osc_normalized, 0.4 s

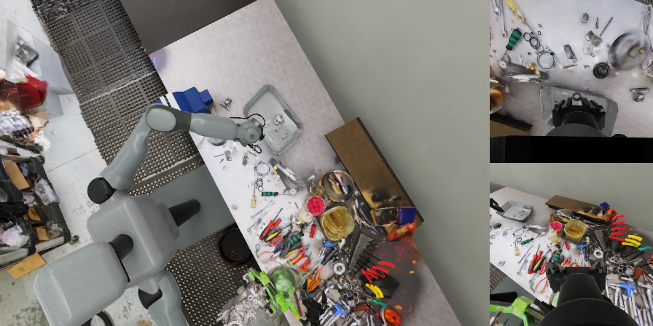R 538 -578 260, 51 26 -82, 48 -88 2, 89. L 670 179 111, 24 3 -97, -35 94 -6, 30. Camera 482 -3 1325, 4 6 -100, 88 -47 0

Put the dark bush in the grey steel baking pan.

[0.000, 0.000, 0.000, 0.000, 0.000, 0.000, -1.00, 0.259, 0.367, -0.239, -0.060, -0.071, 0.168, 0.65]
